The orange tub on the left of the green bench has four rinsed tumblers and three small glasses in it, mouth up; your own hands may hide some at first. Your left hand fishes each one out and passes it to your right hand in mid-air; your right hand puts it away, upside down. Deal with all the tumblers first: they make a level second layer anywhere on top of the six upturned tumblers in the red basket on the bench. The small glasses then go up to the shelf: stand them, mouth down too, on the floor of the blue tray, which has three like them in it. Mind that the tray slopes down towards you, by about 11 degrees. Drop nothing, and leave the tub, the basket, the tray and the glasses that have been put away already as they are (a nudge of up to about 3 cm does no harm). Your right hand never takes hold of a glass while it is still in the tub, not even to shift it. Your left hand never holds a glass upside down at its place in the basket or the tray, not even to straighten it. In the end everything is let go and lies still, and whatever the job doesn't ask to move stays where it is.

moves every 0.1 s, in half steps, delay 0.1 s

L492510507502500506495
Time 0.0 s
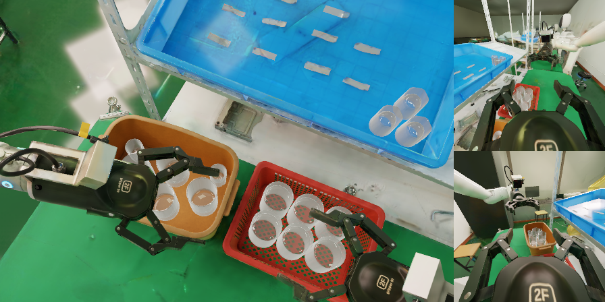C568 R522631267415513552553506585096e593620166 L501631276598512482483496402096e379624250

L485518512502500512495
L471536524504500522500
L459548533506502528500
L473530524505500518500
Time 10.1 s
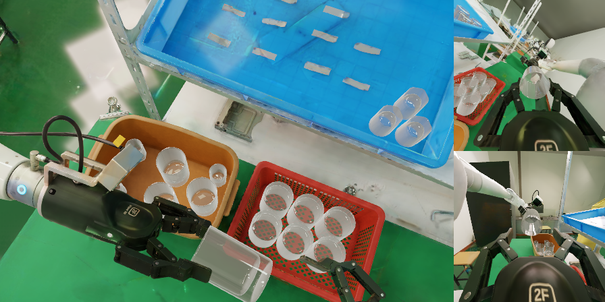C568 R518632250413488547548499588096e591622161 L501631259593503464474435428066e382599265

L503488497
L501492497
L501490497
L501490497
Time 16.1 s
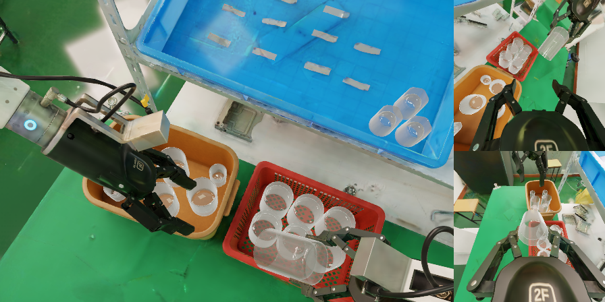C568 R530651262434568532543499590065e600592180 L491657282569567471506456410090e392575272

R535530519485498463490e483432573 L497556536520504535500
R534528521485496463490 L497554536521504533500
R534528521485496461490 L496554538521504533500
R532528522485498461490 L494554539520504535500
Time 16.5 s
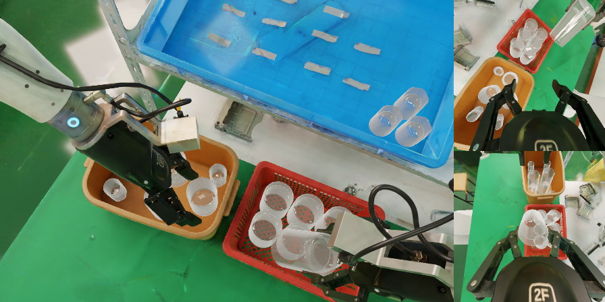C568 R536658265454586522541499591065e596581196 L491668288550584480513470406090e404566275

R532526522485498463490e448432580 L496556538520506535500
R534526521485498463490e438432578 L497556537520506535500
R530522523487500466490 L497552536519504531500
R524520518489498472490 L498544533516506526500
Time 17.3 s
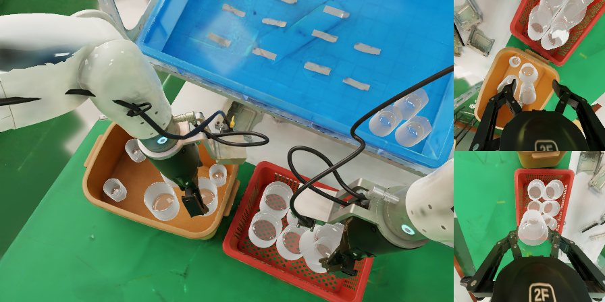C568 R546668270491600504539500592065e576564221 L490685299515599497516495401090e434560278

R506504510499500492490 L496520512505500507500
R509504507499500492490 L496516512505502507500
R512502508499500492490e476478509 L497514514505502507500
R510502509497500493490e472474511 L497514514505500507500
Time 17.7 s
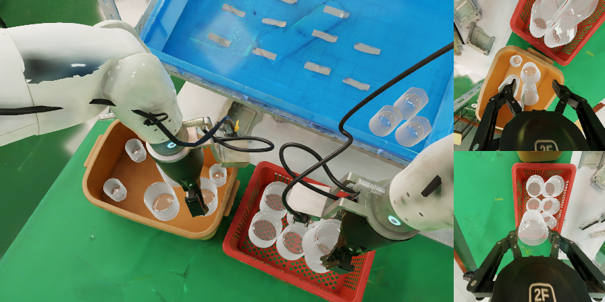C568 R547669271496600502539500592065e571562225 L490689300511599499515498401090e438562278

R508502510498500494490 L496516512505500507500e511522506
R505500509 L495512510e501522508
R504498505 L494504507
R503500503 L495500508
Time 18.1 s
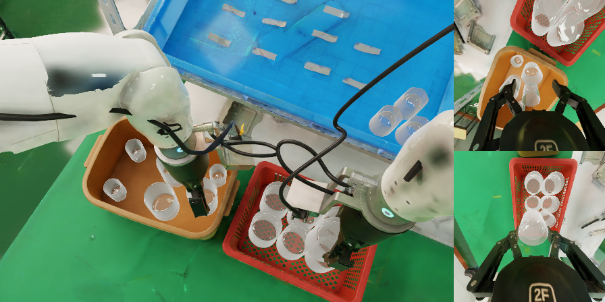C568 R548669272499600500539500592065e567559226 L490691301508600501515500401090e441564278

R503500503 L497500508
R503500503 L497500508
R503500503 L496500506
R503500503 L496500506
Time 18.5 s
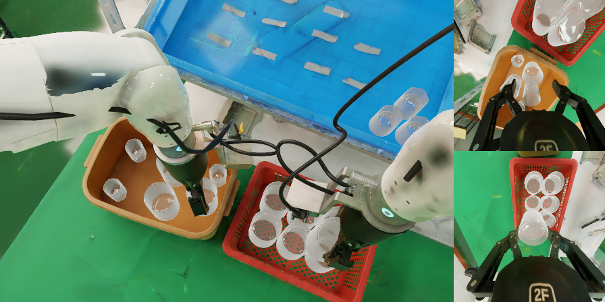C568 R548669272499600500539500592065e567560226 L490691301508600501515500401090e440565279

L496500506
L496502506
L496502506
L496500506
L496500506
L496500506
L496500506
R501508497 L496512506
R502516493 L498524505
R503528492 L498544501
R502536495 L498554501
R501534497e503506501 L498554501e496546512
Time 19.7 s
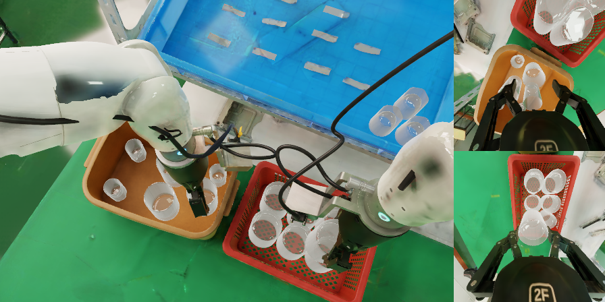C568 R548673272500600501539499592065e568561226 L490697302508600502515500401090e441568280

R501530497e501504502 L499548503e495546510
R499520498 L497534503
R495516498 L499524503
R499510498500500500522 L502512506500500500460
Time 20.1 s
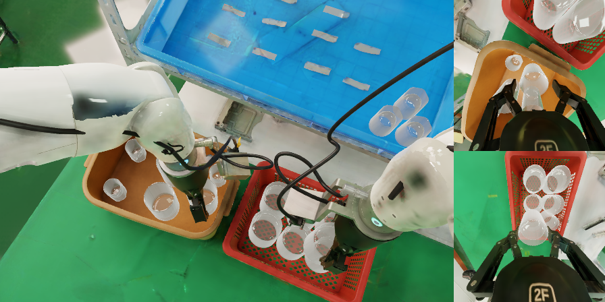C568 R548679272500600501539499592065e569563227 L489705301507600501515500401090e441575281

R499504498500500500522 L500506504500500500460
R501500497500500500519 L500500500500500500460
R501500497500500500506 L500500500500500500460
L500500500500500500460
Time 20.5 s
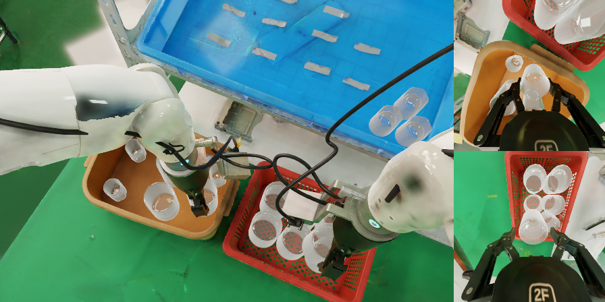C568 R548680271500600501539499592085e569563227 L489706302507600501515500401066e441576281

L501500502500500500460
hold
R502488499 L501486502
R502476499 L500472500
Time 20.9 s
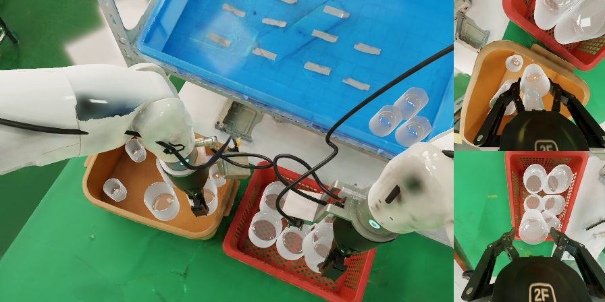C568 R548679271500600501539499592085e569563227 L489706302507600501515500401066e441575281

R498454501 L503442503e484476498
R496440500 L501424502e481468496
R492446501507496506500 L500420506
R487460501511492513500 L499424503
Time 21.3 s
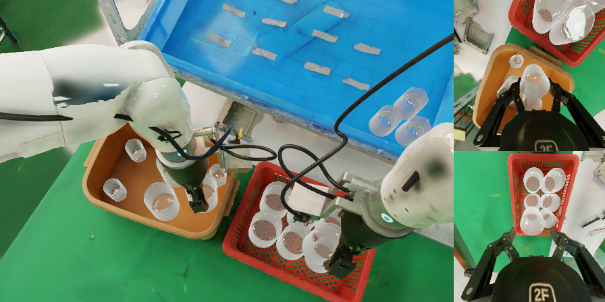C568 R549670272499600502538499592085e569558225 L489694301507600501514500401066e439571280

R489464500513492516500 L503424501
R492478501508496510500 L503454503
R491486499508494510509 L507456497498500490490e466492500
R487486501512492515509e536496456 L508440488496500484490e444490500
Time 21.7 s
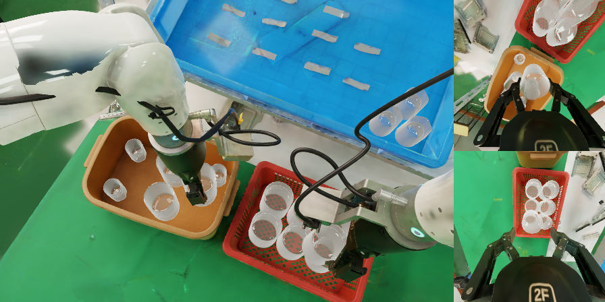C568 R547665271491599509534495594086e576556217 L490682301509600501515499401066e436564279

R490482502513492516507e542498447 L506428493495498482490
R487480501514490520500 L513436489492498475490
R483480500518490525500 L519442478489498466490
R482482498519492527500 L519450478487498462490
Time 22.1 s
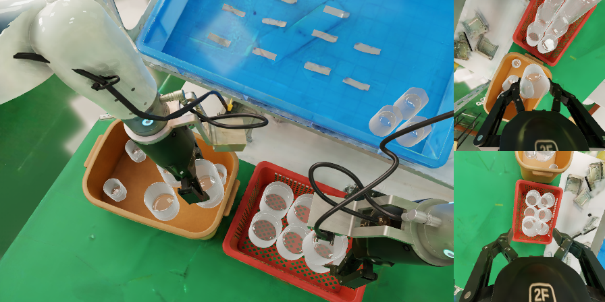C568 R545661272478596518527489596094e585558206 L492669297524597496514492401066e423563278

R483482496519490527500 L522458479487496462490
R481480496521492526500 L522468479488496464490
R481480496519494527500 L521470477488498464490
R481478495519494527500 L520472479485496463490
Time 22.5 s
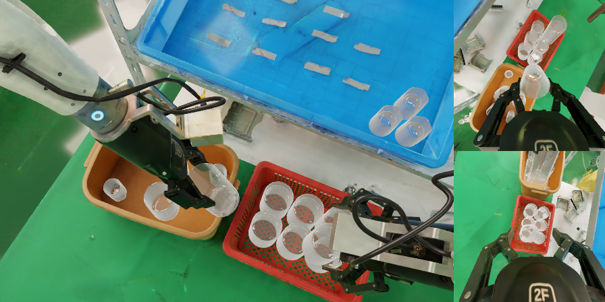C568 R542657271459587529523479595094e595567192 L496661292548587488511480403066e405570276

R483476496521496526500 L520472479485496463490
R483476494521494526500 L519472482487496462490
R481476495521494526500 L521470481487496462490
R481478496521496526500 L518472480485496463490
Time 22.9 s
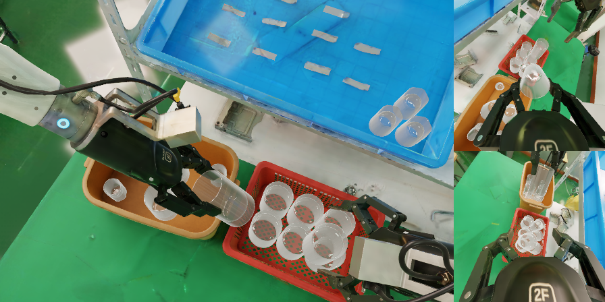C568 R538652270443573538522468592094e600576180 L500656287569570481504469405066e392581273

R483478496521496526500 L519472482485496463490
R483478496521496526500 L517472483486494465490
R483476496521494526500 L519472482484496465490
R483478496520492524500 L519470482485496463490
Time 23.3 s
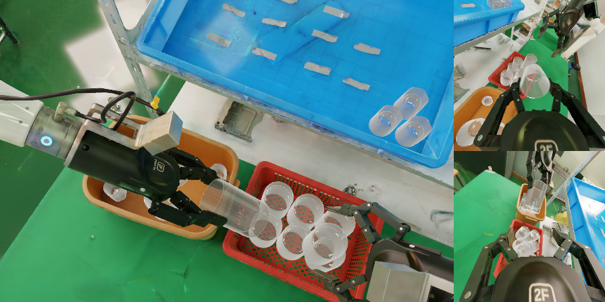C568 R535648269430554546523457587094e601586172 L504651282584548476496461408066e385593268

R483478496518492525500 L519470478484496463490
R479478495518490525500 L516472475484498465490
R479480495518490523500 L516472481488498468490
R484486498512492515500 L513480484489500478490
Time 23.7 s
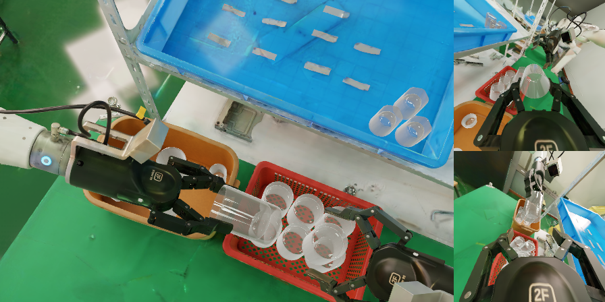C568 R532644268419535547525448582094e601594173 L507645278594523474487455412066e384605265

R489488498509494512500 L510482487491500482490
R489486500511496511500 L510482487493500481490
R489490498508496510500 L509484486493500483490
R491490499506496510500 L509484490494500485490
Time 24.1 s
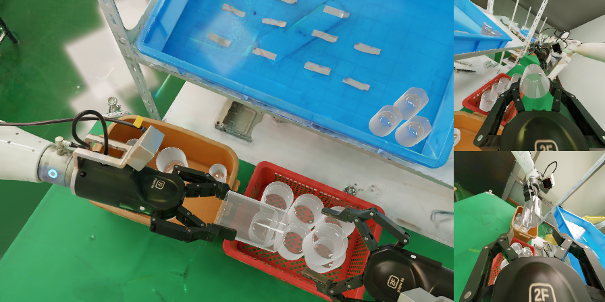C568 R530642268415525546526444579094e600599177 L509642275596510473481452414066e386612264

R494492500505496509500 L508486493496500489490
R493492498505496507500 L508486493496500489490
R491488499507496508500 L507484491497500486490
R493492498507498506500 L506486493496500491490
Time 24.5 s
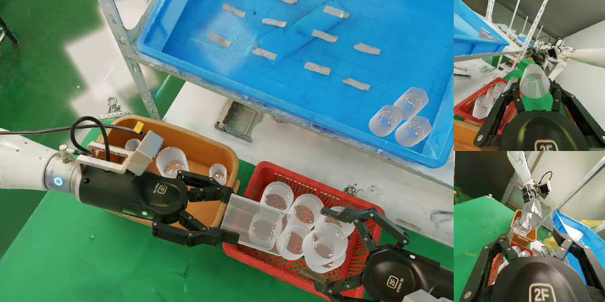C568 R529641268413519545527442577094e598603180 L510640273596501474477451416066e388616264

R496496500 L505492496
R498496501 L502492499
R498496501 L502494499
R498496501 L501494502
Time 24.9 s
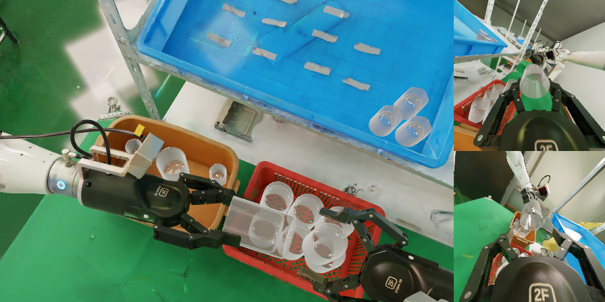C568 R529641268412517545528441576094e598604181 L511640272596499473476451416066e389618264

L501496504
L501496502
L501494502
L501494502
L501494502
L501494502
L500494500
L502496499
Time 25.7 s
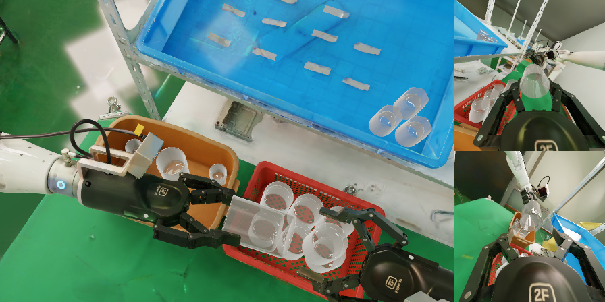C568 R528640268412516545528441576094e598604181 L511640273596498474476451416066e389618264

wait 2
R484500504
R471498507
R459498510
R452498514
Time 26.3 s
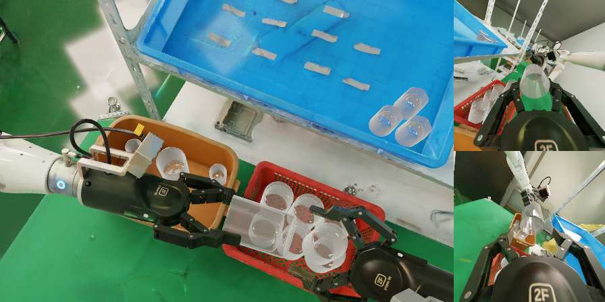C568 R524640269412516545528441576094e598604180 L511639273596498474476451416066e389618264

R459498511
R473500508
R489502504500500500460
R498502501500500500460
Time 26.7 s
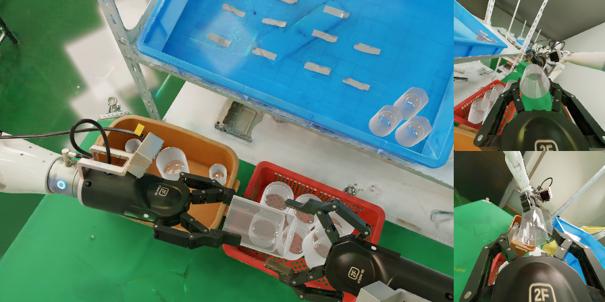C568 R516639271412516545528441576090e598604178 L511639273596498474476451416066e389618264

R500502500500500500460
R500500500500500500460
R500500500500500500460
R500500500500500500460
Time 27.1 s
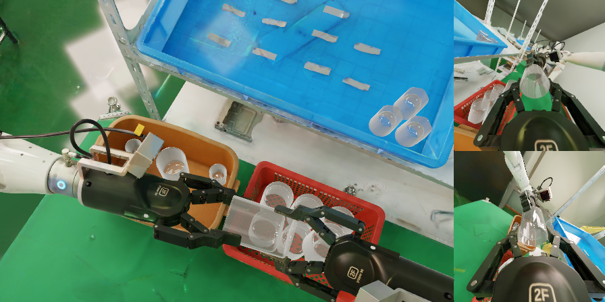C568 R516639271412516545528441576065e598604178 L511639273596498474476451416066e389618264

R500500500500500500460
L500500500502500499521
L500500500502500499521
L500500500500500500518
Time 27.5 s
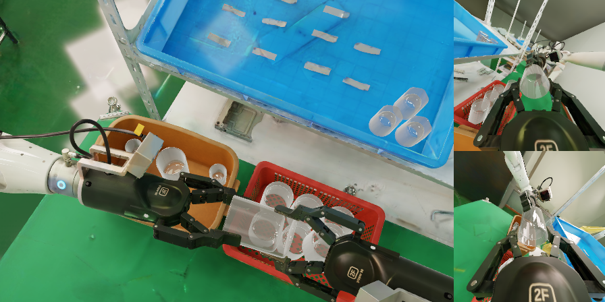C568 R516640271412516545528441576065e598604178 L511639273596498474476451416074e389618264

L497506499498500501506
L497506499
L497508499
L497508499
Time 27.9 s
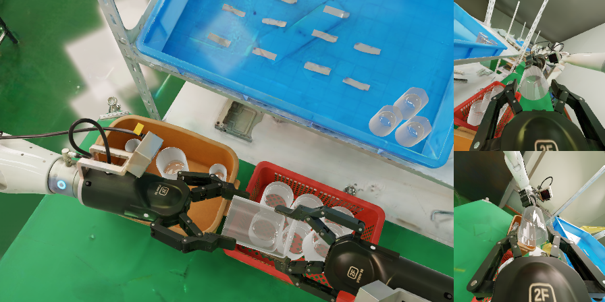C568 R516640271412516545528441576065e598604178 L511638273596497474475451416086e389618263

R516500496 L482508505
R531502492 L468504510
R536504499499498487490 L450508520502498506500
R531504507499494477490 L437514527502498512500
R528502511502494478490 L447516525502498512500
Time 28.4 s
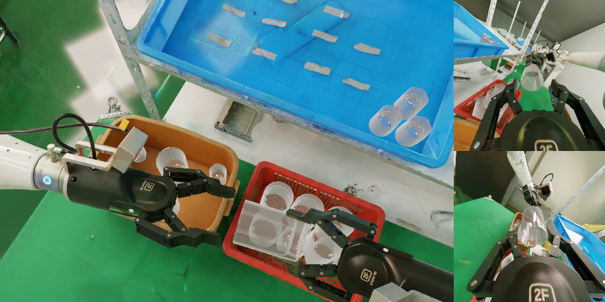C568 R522641270412521543524441577065e599602180 L504639275597499474477451416086e388617264

R524508512501494474490 L462528530504498522505
R523510515498492467490 L467544536505496535505
R528506521500490461490 L469548547509492539500
R528510521499490460490 L471552541509492539500
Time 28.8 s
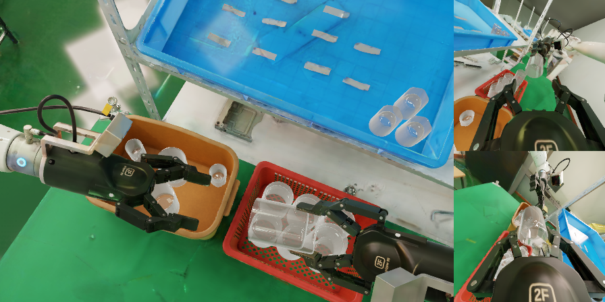C568 R527643273417540539507438578065e599593185 L496644282596516476487450415090e385609264

R527510520499490460490 L472550543509494539500
R527508520500490461490 L472548543509494539500
R527508520500490461490 L474546542509494539500
R527510520499490460490 L471548541509494539500
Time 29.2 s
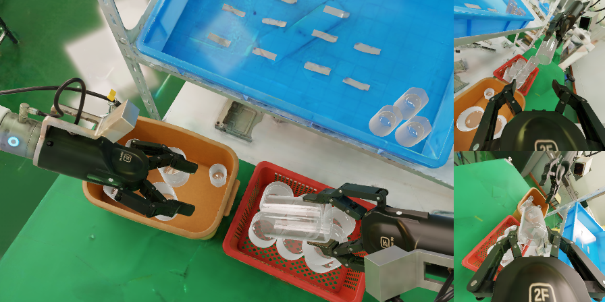C568 R533645276429562532484441579065e597581193 L492653289588543481505452412090e381597265

R525508520499490460490 L472546543509494539500
R526508518499490460490 L475544540508494538500
R527508520500490461490 L477542539508494538500
R527508520500488461490 L475544540509496539500
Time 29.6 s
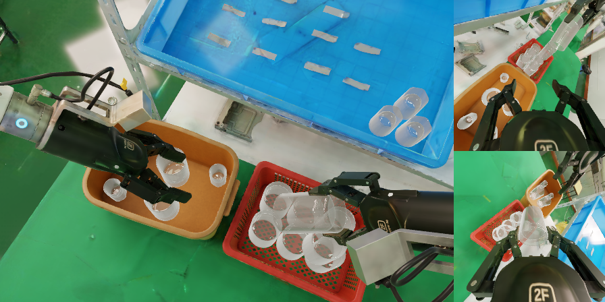C568 R538647279447580527463450578065e592569202 L487662297574566488521459411090e384588268

R529508519499490460490e454434542 L475544540511496539500
R527506520499490460490e447434540 L475544540509496539500
R528506523500490461490 L473544541509496539500
R528506523499490460490 L474542542509496539500
